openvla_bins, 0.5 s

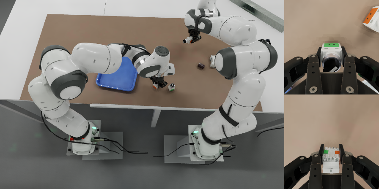R 356 -394 1198, 0 39 92, 34 87 -37, 33. L 96 -64 1099, 0 42 91, 73 62 -29, 38. Camera 1022, 0 -39 -92

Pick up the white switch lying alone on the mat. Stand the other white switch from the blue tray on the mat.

128 128 128 128 128 128 0 128 130 133 129 129 128 0
